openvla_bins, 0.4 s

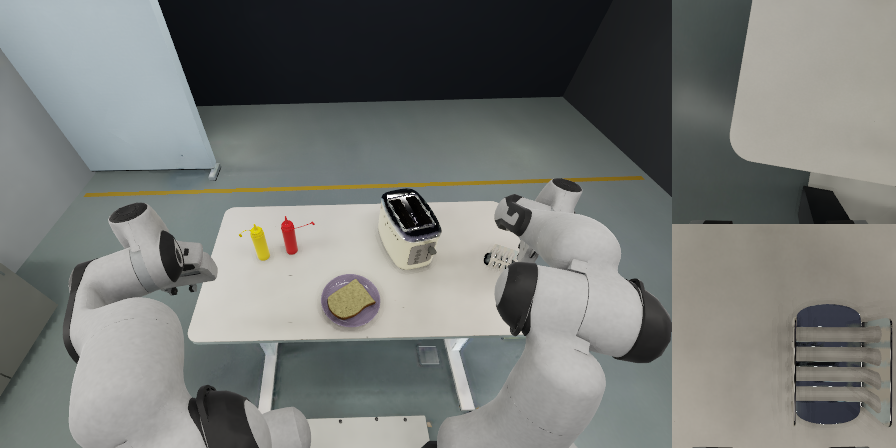R 601 88 1022, 2 67 74, 45 -67 59, 35. L -398 169 819, 2 68 73, 98 -15 11, 35. Camera 961, -2 -68 -74

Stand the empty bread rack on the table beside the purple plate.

128 128 128 128 128 128 117 128 128 128 128 128 128 118
